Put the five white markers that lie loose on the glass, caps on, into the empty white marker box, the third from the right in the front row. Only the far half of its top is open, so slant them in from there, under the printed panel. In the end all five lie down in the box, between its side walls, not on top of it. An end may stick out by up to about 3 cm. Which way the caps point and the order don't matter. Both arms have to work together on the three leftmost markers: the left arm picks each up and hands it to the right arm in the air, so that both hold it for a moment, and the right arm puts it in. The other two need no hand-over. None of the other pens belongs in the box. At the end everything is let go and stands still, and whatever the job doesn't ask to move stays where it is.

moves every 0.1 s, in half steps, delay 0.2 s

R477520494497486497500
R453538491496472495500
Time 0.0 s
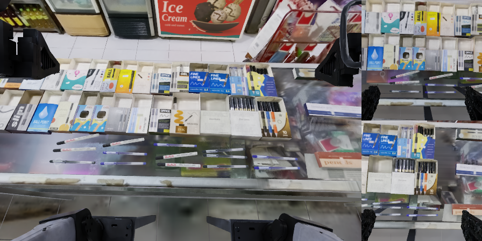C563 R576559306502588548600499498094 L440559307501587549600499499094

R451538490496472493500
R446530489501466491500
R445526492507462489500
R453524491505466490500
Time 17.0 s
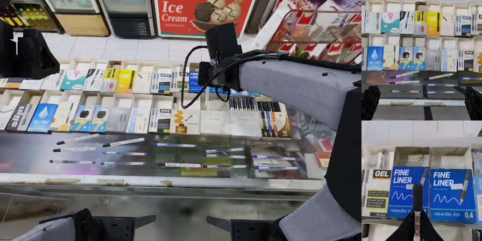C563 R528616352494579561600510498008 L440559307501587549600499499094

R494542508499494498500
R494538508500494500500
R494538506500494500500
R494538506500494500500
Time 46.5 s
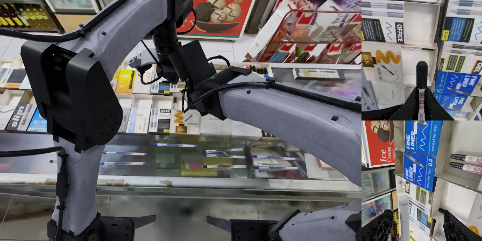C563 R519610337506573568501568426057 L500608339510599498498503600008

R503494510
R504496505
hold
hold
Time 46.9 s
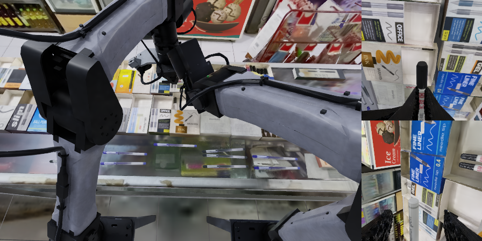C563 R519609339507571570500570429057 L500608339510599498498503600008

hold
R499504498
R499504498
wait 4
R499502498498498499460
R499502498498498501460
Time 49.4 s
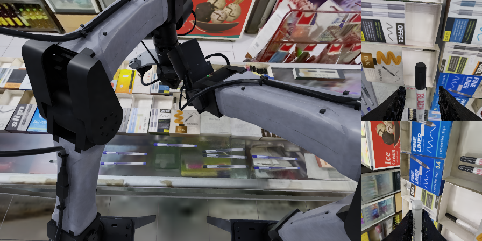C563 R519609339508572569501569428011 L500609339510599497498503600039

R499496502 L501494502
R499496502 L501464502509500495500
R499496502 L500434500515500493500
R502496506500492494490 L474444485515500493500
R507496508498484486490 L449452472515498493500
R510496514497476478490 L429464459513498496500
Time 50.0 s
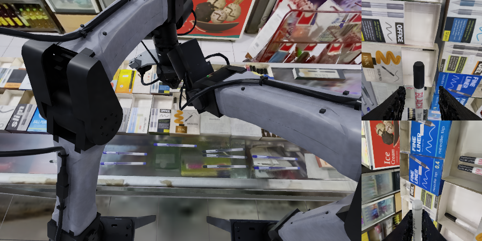C563 R519609339508572569501569428011 L500609338511599498498503600039

R512498511498480480490 L447466485515498493500
R523500514499480475490 L438476483511500496500
R526500515498478473490 L435486478510500497500
R521500514498472471490 L420494466510500497500
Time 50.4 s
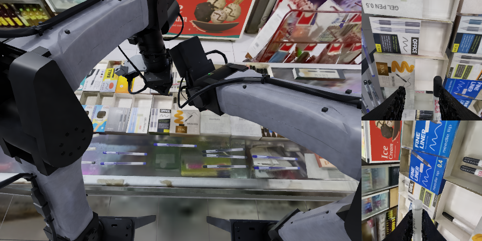C563 R519609340506572569511568427011 L492607332511599500497501600039

R512500511497478478490 L441482485511500496500
R510498512497476478490 L444478488515502495482
R510498514496472474490 L441484485516502497482
R515500514495470470490 L423494467510502499491
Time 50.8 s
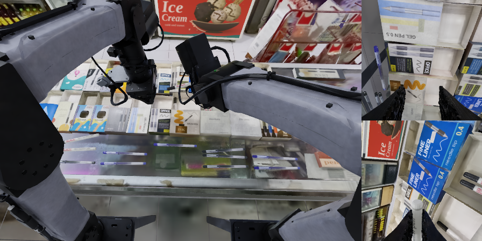C563 R522609342507573568526565428011 L482609326511599499497501600031

R514504510497476476490 L440486483510500499500
R513508509494474475490 L443486486512502498500
R513508509494472473490 L440490481512504498500
R516508512495470470490 L422496465510502499500
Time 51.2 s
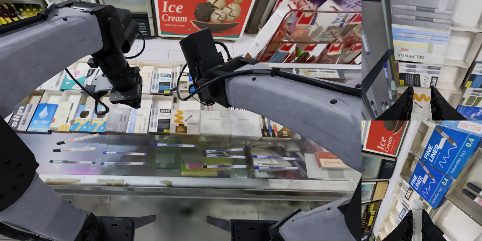C563 R523608343506573568539561431011 L472611321511599500496501600022

R513506509495476476490 L439488479512502498500
R511506509495476476490 L444488480512502498500
R511504509496472474490 L441492478512504498500
R516504512495470470490 L423500467510502499500
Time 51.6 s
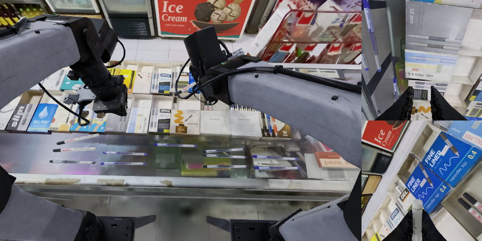C563 R525608345506573568552556435011 L462613315511599500496501600022

R513506509495476476490 L441494478511502501500
R514504510495476476490 L445492477511504501500
R511504509494472475490 L440494476511506501500
R516506512495470470490 L424500465509504501500
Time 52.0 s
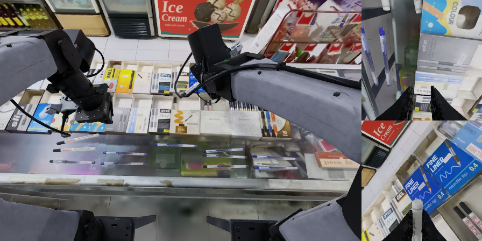C563 R526608346506574567563550440011 L453616310511599500494501600022

R513506509495476476490 L440496475509502501500
R513506509494474475490 L444496475511506501500
R513506509494472475490 L439498473511506503500
R516504512495470470490 L424502463509504503500
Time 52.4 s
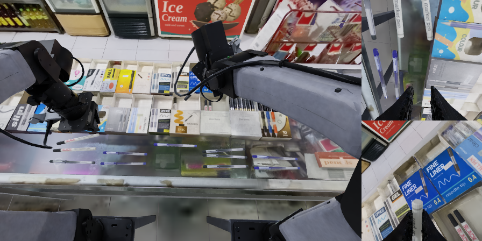C563 R528608348506574567574541447011 L443618304511599500495500600022

R513506509495476476490 L444496473509504503500
R512506511494474475490 L445498477509506503500
R512506511496472472490 L437502473509506503500
R516504512495470470490 L427506466509504503500
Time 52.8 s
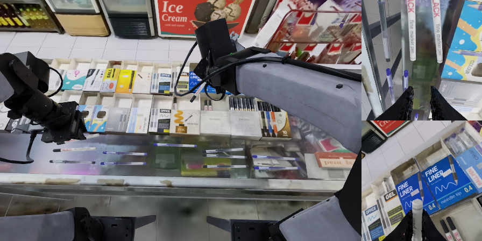C563 R529608349507575566582533454011 L435620299511599501493500600022

R519504513494464466490 L423514467508504506500
R522504516493460463490 L425522473509506508500
R517504514495468470490 L445514485509506508500
R516508512494466468490 L452526494507506510500
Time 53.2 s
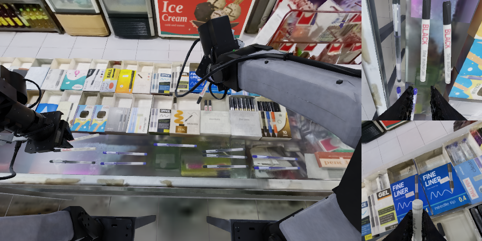C563 R532608351508575566592520467011 L423623293512599502492499600022

R515510514492462467490 L454538500505504511500
R516528518490462468490 L460534498503502510500
R515542521491466471490 L468520497502500508500
R510538512492476480490 L478504503503502510500
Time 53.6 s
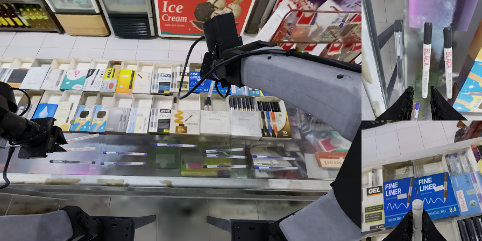C563 R534608353508576565598506481011 L418628292510599504493496600022

R504536511496482487490 L481500500502500508500
R500530515500488492490 L484500496502500506500
R501530516501490496490 L486500494
R501530516501492498490 L488500495
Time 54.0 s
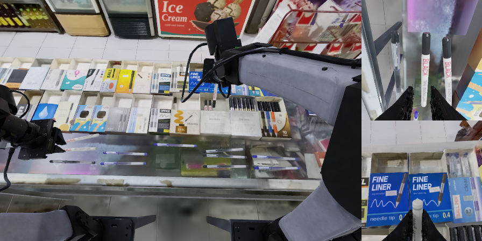C563 R535614353509579561599497489011 L417629293509599506494495600022

R501524516502494499490 L493498496
R500522515 L496498499
R500522515
R500522515
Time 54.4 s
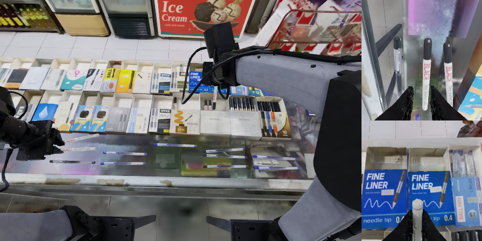C563 R535618354509580559599496490011 L415629292507600506494495600022

R502522512502496499490
R503520510
R504516507
R503510510
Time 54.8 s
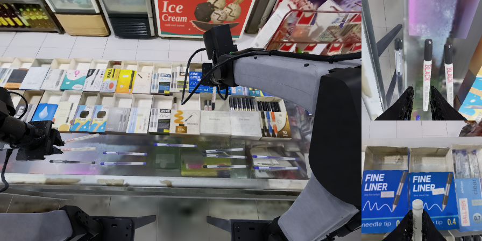C563 R534620355508580559599496491011 L415629292507600506494495600022

R503508510504496499490
R503508510504496499490
R502508508504496499490
R502508506
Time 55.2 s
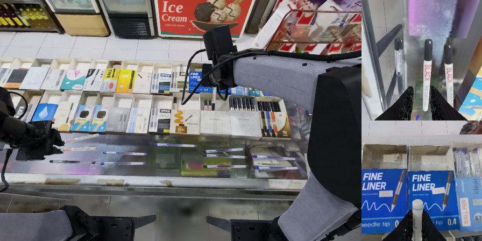C563 R535621355508580559600496491011 L415629292507600506494495600022

R501508502
R501510498
R503510495
R502508493
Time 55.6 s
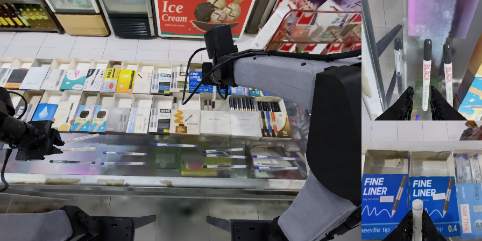C563 R535621357508579561600497492011 L415629292507600506494494600022

R503504495
hold
hold
hold
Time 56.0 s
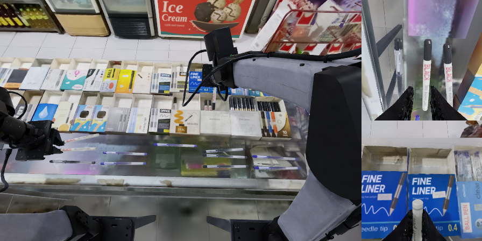C563 R535622356508579560600496492011 L415629292507600506494494600022

hold
R501516475486500502490 L495510506
R500530452474500504490 L490520509
R501534448471500502490 L490520509
R503538434465500502490 L489530512
R502536432465502502490 L491534511
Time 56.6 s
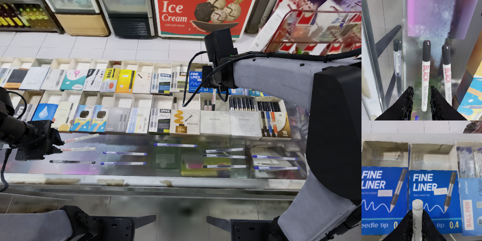C563 R534623354506582557600497494011 L414629293506600507494493600022

R504536432466502504490 L489536512
R504528444471504502490 L492528509
R505522448473504502490 L494520506
R506518452475506501490 L495514506
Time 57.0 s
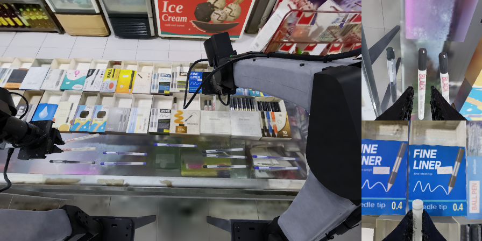C563 R534627348504588548600497496011 L413632294506600507493494600022

R505516455478506503490 L497514503
R505514456480506502490 L499514502
R504512459480506502490 L499510502
R505512456479506500490 L497504503
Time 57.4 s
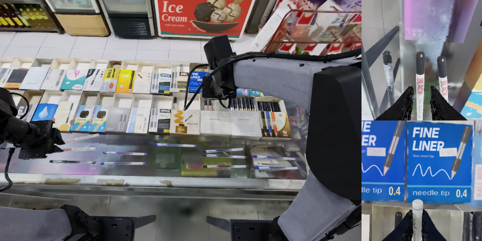C563 R534630344504591541600498496011 L413633294506600507494494600022

R504512459479504500490 L497500503
R503510461482504501490 L497498503
R503506468485504500490 L497498503
R504506472487504500490 L499498504
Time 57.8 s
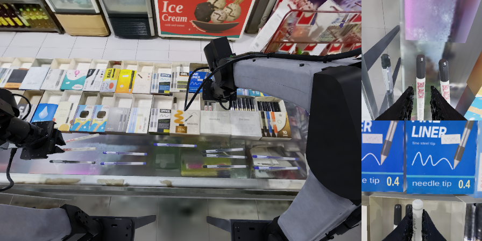C563 R534631341503593536600498497011 L412635294507600506494495600022

R504504474487504500490 L499498504
R505504475487504500490 L497498505
R505504475489504499490 L499498502
R506504477489504499490 L499498502
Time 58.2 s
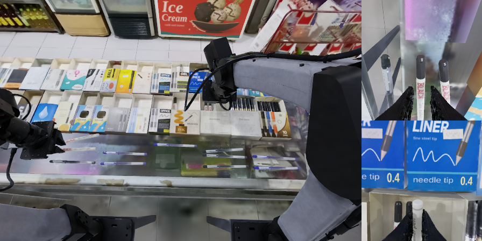C563 R534631341502594535600499497011 L412635295507600506494495600022

R505502482492504500490
R502500487494504500490
R500498494
R499496498
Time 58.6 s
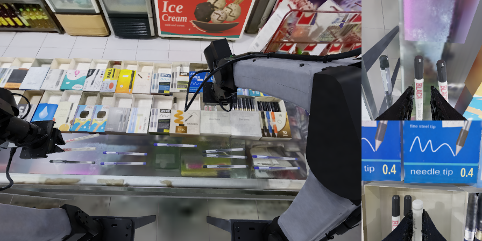C563 R535632338503595532600498496011 L412634295507600506494494600022

R499494502
R497494505
R497494505
R498494507
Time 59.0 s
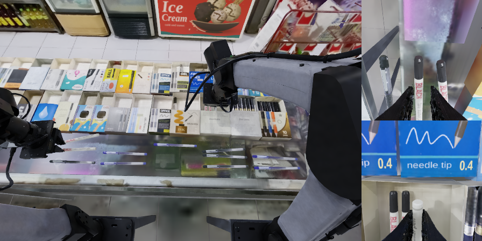C563 R535632337504595530600498494011 L412634295507600506494494600022

R497494505
R497494505
R497494505
R497494505
R497494505
R497494505
R499494504
R500494506
R499494504
R499494504
R499496502
R501496502
R501504502500500500505 L503508497495500497500
R502510499498500499500 L504518493493500496500
R501514498498500499508 L507522489490500495500
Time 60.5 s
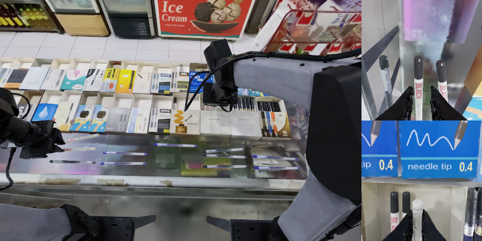C563 R535632337504595530600498494011 L412634295507600506494494600022

R501520496496500499500 L509524487489500493500
R501520496495500497514 L509518487490500495500
R503520495495500497507 L507516489493500496500
R501498502502500499500 L506510492
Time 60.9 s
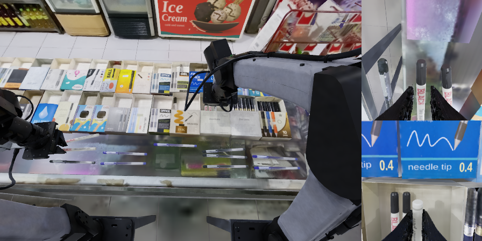C563 R535632337504595530600498494017 L413638294510600502494499600022

R500476506507500502500 L504506493
R497448511514500504500 L504504493496500499484
R495418516523500508500 L504504493496500499484
R495410516525500507500 L504506493496500499493
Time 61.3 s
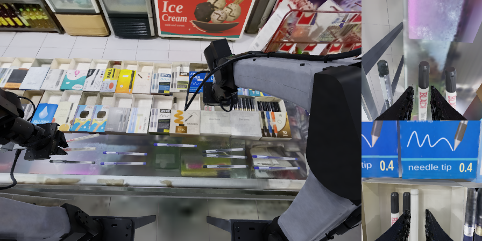C563 R535631338503595531600498494019 L413638294510599501494499600017

R490430509521512513505 L504504493
R487462500514526519505 L504504493
R486482494510536524509 L507474496
R481488491510540526506 L511446496
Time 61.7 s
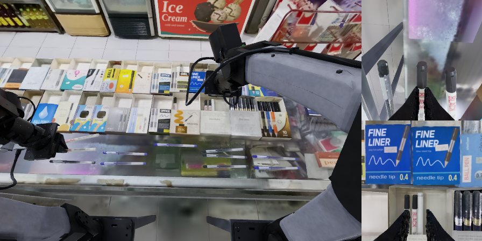C563 R534618340499591542600504492022 L413638294510599501494499600008

R483494491508530520500 L509444495
R483496491508532520506 L526430503
R483496493511534522506 L544420505
R487498491510530518500 L547422509498502499500
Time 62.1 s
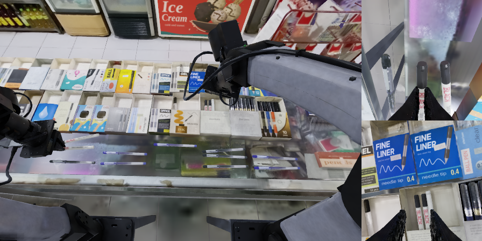C563 R532615339497589545596515476030 L413634294511599500494501600008

R488496493510530518506 L557432514
R489492497512532517506 L570444516
R490494495512532517500 L581452517
R490494495512532517506 L583456525
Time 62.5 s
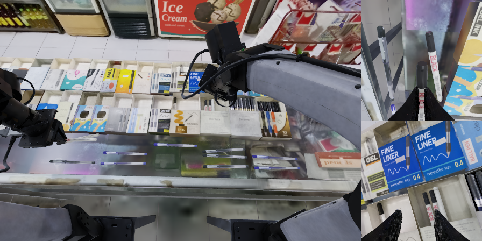C563 R530614338495588548590525463039 L419626299510600499497501600008

R490494495512532517506 L582458529502492499500
R491494497512532517500 L585462532502492499500
R495498497510526514500 L563468520501492498500
R495498497510526514506 L563470520501490498500
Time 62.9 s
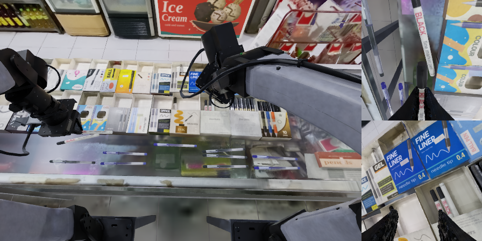C563 R527611337495585552580535451046 L433622305509600498500502600008

R494498495510528514506 L568474523499490496500
R492496494511530515500 L582476529499492496500
R494496495510524512500 L567482521496494495500
R497496497510524514505 L564488518494492495500
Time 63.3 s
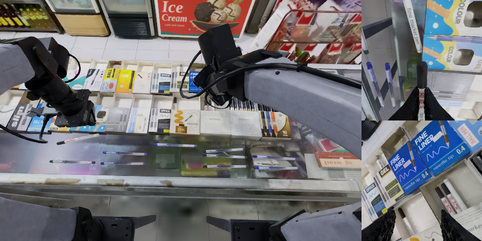C563 R526610337496584555572541444051 L442619310508600500499500600008

R497496497510526514505 L568486517494492494500
R494496494511530515500 L583484525494494494500
R494498495510524512500 L568486517496496495500
R496498495510526512506 L566486517494494495500
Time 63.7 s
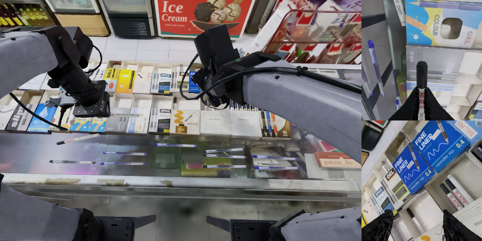C563 R524608336496581558561548437056 L453617317508600500499500600008

R496498495510528514506 L568486517493492496500
R496496493511530515500 L582482527494494495500
R498498494510524512500 L569486514494496495500
R499496496510526512506 L564486510493494496500
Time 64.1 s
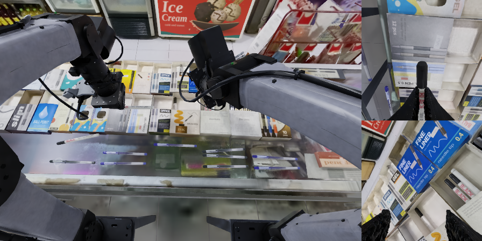C563 R522607335498579561550554432061 L464615323508600501499499600008

R499496496510528514506 L566486511490494495500
R496496493511530515500 L578486522492494494500
R496496495510524512500 L566490511493496496500
R499494496510526512506 L565488507491496497500
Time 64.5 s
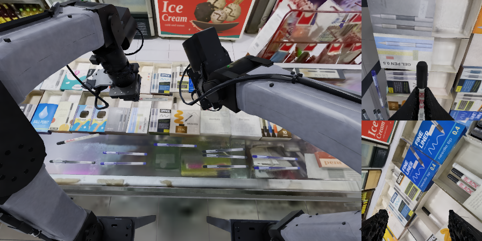C563 R521606335499578562540558428067 L473613328509600502498499600008

R499494496510528514506 L566486509489496497500
R496492495511530515500 L579484520491496497500
R497492497510524512500 L562490506491498497500
R498492499510524512505 L561492500489496497500
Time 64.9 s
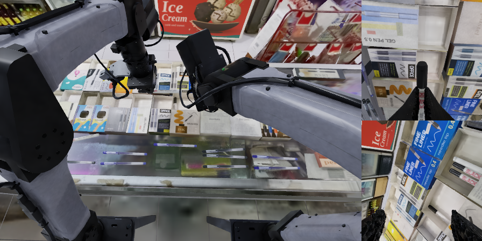C563 R520605334501576564527562426073 L483611334509600502498498600008

R501492502510524512505 L559490501487496500500
R499492502512524511500 L566488509489496499500
R497492503511522509500 L561492502489498499500
R497494503510516505500 L536498487487498500500
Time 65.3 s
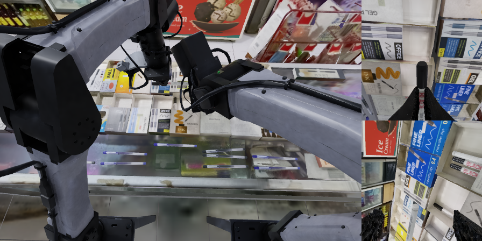C563 R519604333503575566515565425077 L494610340510599503498497600008

R498502515509516508500 L514500477485496500500
R499510525509518508500 L503502474487496500500
R499512525508514506500 L502500479489498499500
R499518530507512502479 L503500482491498499500
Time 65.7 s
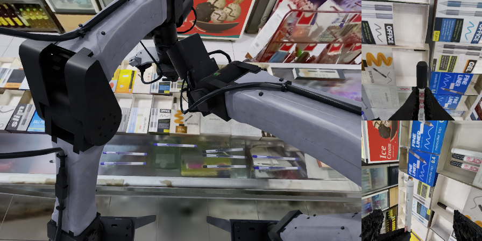C563 R519603333505574567506567426077 L499609341509600502498498600008

R501524529506508500479 L505502482491498499500
R501524529506506498489 L506500486493500498500
R502524529506506498500 L505500490495500497500
R507524529506506498500 L506500494
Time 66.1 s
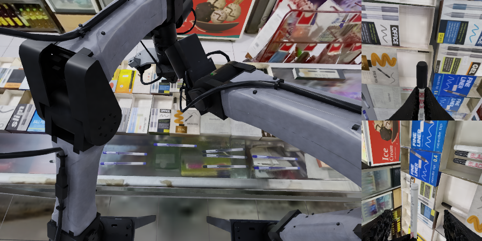C563 R518605335505573568503568427057 L499609340509600500497500600008

R507526529503506497500 L505500496
R508524527503504497500
R506520521
R503516518
